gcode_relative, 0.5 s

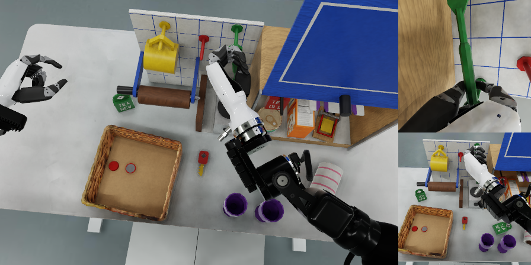R 531 -46 242, 95 -29 -10, 30 95 3, 3, tips -3 155 188, -4 162 211, -19 118 166, -41 124 160, -62 131 156. L 469 336 171, 53 -77 -35, 83 42 36, 25, tips 13 120 201, 14 165 216, 27 115 170, 49 119 164, 70 124 158. Camera 176 0 757, 32 3 -95, 13 -99 1

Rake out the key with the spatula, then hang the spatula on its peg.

T1 G91 G1 X2.1 Y-0.4 Z0.4 A0.0 B0.0 C0.0 S0.0
T2 G91 G1 X0.0 Y0.0 Z0.0 A0.0 B0.0 C0.0 S29.1
